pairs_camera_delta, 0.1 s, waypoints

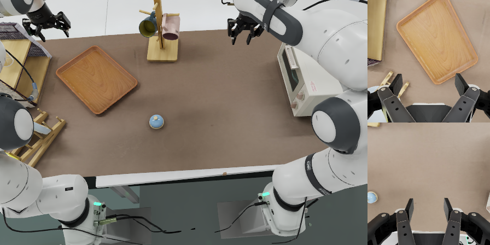R 216 -307 960, -7 47 88, 100 -2 9, 54. L -492 -326 980, 1 37 93, 97 -21 7, 88. Camera 1042, -2 -45 -89

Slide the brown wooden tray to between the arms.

R: position x=-81 y=+19 z=+29 rotation rx=+1.7 ry=-0.3 rz=+8.4 grip=+1
